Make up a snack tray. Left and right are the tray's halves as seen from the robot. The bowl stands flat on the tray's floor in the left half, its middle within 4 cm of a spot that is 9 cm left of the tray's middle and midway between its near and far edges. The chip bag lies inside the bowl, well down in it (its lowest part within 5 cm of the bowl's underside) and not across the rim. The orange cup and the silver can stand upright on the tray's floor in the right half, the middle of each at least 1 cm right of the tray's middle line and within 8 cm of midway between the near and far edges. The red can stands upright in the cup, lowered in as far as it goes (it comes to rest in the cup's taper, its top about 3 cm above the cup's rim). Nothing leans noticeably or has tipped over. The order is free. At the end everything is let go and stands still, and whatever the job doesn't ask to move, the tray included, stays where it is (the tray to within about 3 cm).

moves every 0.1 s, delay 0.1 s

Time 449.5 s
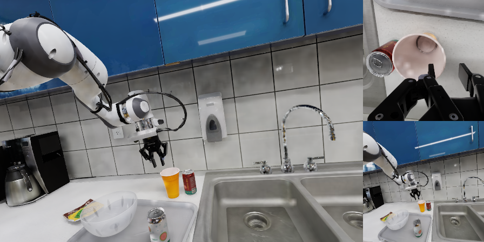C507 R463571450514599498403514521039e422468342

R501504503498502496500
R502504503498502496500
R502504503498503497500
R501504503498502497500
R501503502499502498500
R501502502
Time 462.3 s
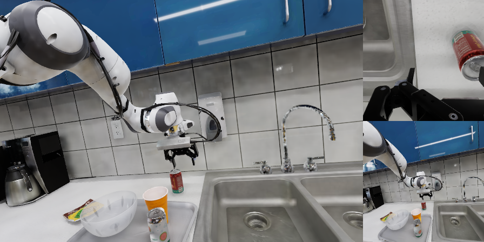C507 R492576447508597523403503523088e433467337

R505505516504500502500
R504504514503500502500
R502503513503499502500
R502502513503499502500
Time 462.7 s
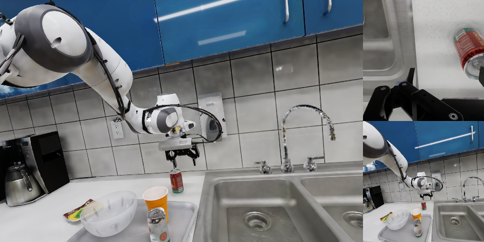C507 R493577448508597524403502523088e434468338

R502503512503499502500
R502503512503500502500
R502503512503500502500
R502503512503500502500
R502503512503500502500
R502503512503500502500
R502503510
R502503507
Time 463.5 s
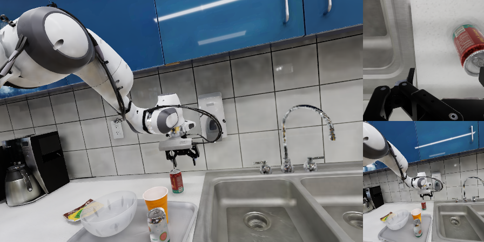C507 R493577450507596526403501523088e434468338

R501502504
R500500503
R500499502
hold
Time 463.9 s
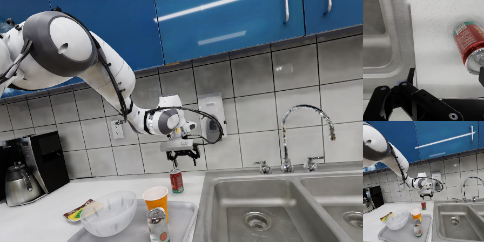C507 R493578451507596527403500523088e435469339

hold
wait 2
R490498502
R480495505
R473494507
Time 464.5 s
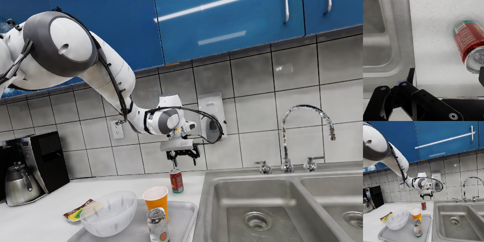C507 R493578452506596527403500523088e435469339

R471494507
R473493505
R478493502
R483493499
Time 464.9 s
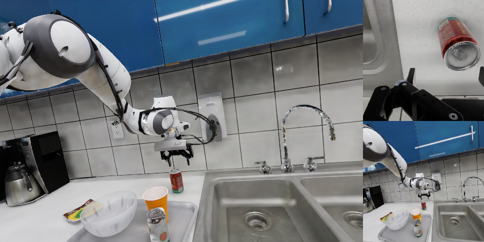C507 R485578456505596528402499521088e433469340

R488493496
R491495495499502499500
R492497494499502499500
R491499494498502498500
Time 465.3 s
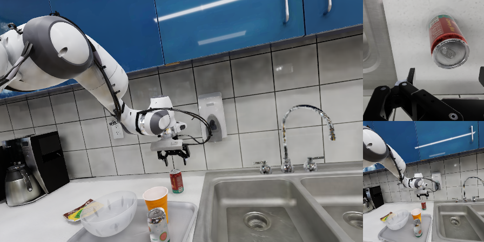C507 R482577457504596528402498521088e432469341

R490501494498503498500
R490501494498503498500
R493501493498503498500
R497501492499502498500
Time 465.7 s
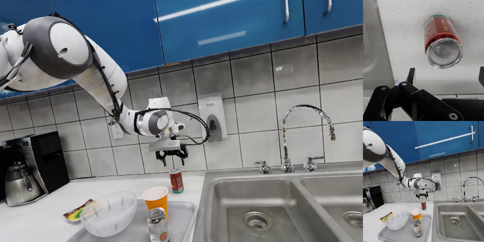C507 R479578458504596528402498521088e431469341

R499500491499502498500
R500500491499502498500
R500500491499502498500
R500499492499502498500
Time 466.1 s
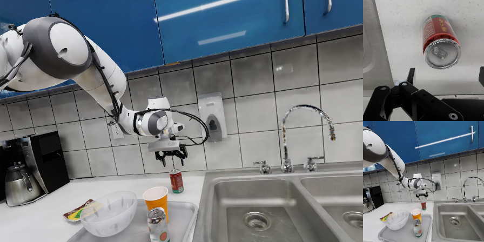C507 R479578458504596528402498521088e431469341

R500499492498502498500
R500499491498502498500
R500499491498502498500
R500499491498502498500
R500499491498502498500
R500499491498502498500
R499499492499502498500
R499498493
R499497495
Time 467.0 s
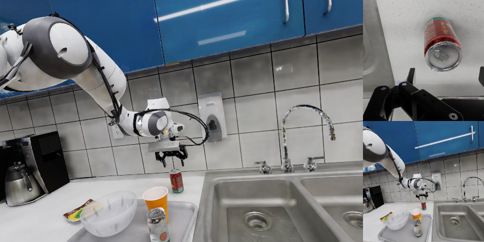C507 R479579457505596527402499522088e431469341

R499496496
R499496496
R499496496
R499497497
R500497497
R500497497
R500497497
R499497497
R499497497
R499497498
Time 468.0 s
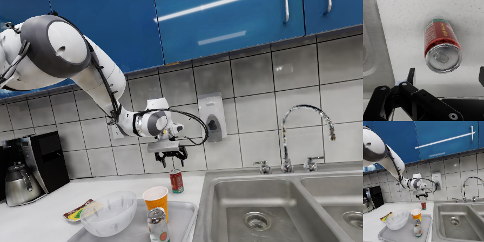C507 R479579456506596527403500522088e431469341

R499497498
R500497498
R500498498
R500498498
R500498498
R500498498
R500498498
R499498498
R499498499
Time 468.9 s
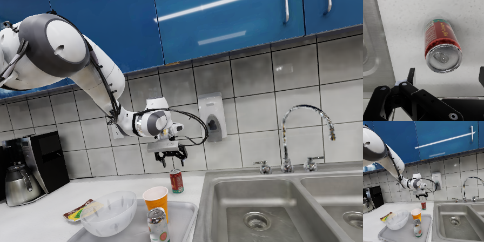C507 R479578456506596527403500522088e430468340

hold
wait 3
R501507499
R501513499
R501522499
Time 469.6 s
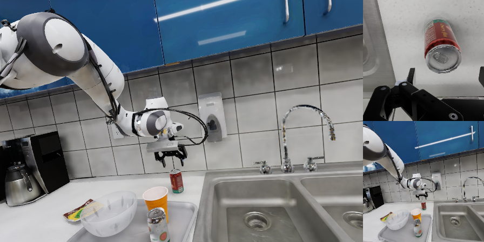C507 R479578456507596527403500523088e430468340

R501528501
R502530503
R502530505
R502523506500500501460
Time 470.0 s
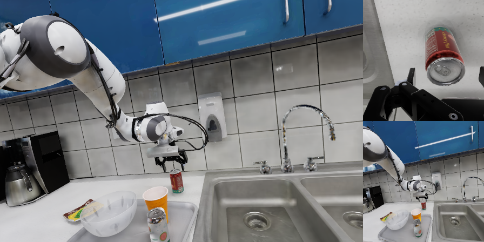C507 R479585454507596526403501523088e431469341

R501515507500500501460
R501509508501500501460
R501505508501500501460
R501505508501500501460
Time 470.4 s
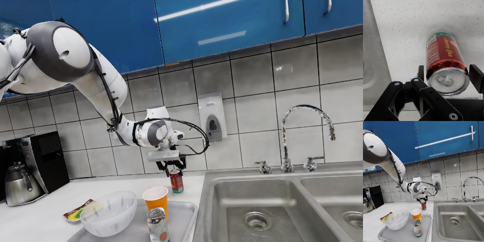C507 R479587454507596526403501523057e431471342

R501505508501499501460
R501505508501499501460
R501505508501499501460
R501505508
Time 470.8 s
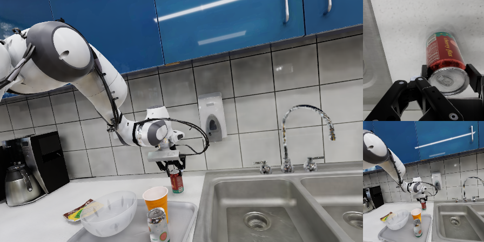C507 R479587454507596526403501523057e431471343

R501505508
R501505508
R501505507
R504490502
R507476496
R515459482
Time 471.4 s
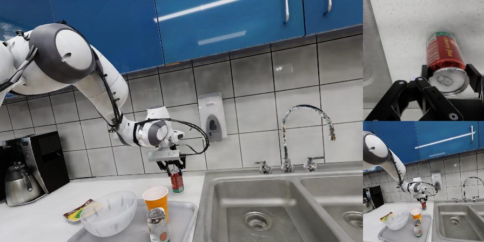C507 R480587455507596527403501523057e432471342

R521443468
R523434451
R514446455
R509449446
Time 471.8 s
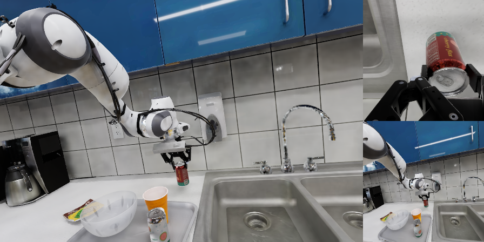C507 R488576450508596528403502523057e432467337

R500454438
R496453428
R493462440
R486466442
